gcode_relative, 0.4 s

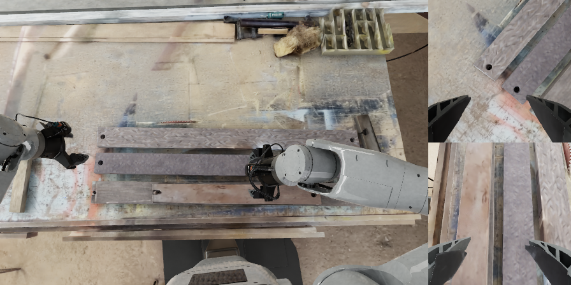R 257 -114 105, 5 40 -91, 99 -11 1, 79. L 389 399 125, 17 -19 -97, -82 -56 -3, 78. Camera 169 -16 911, 24 1 -97, -9 -100 -3

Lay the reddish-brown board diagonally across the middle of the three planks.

T1 G91 G1 X-13.4 Y16.7 Z-5.2
T2 G91 G1 X-4.5 Y22.7 Z-1.2 A-0.4 B-0.1 C4.4 S78.8
